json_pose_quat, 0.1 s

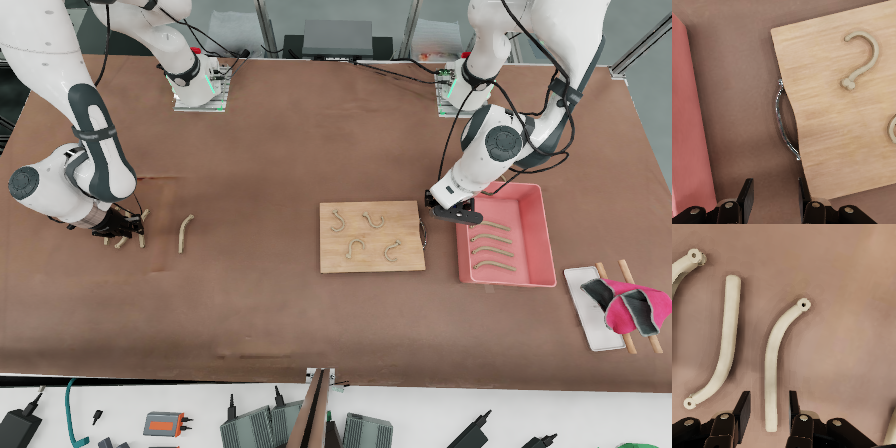R 580 -616 41, 0 0 -100, -32 95 -1, 35. L 516 337 113, 2 -3 -100, -19 -98 3, 41. Camera 839 27 932, -32 0 -95, -1 100 0
{"right": {"position": [0.580, -0.616, 0.041], "rotation": [0.001, -0.160, 0.987, -0.002], "gripper": 0.035}, "left": {"position": [0.516, 0.337, 0.113], "rotation": [0.015, 0.995, -0.096, 0.010], "gripper": 0.041}}

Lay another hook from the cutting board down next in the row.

{"left": {"position": [0.546, 0.304, 0.094], "rotation": [-0.001, 0.982, -0.187, -0.002], "gripper": 0.042}}
